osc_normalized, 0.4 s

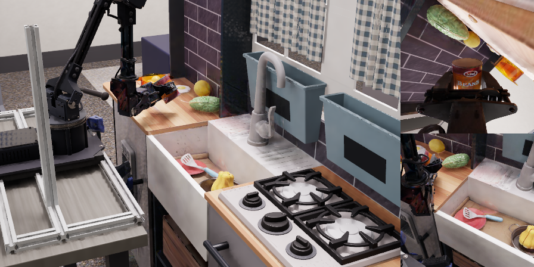R 284 150 202, 80 59 -4, -49 63 -60, 45. Camera -195 -1134 697, 37 83 -41, 91 -41 0

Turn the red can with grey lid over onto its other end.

[0.095, -0.142, 0.029, -0.655, -0.457, -0.101, 1.00]
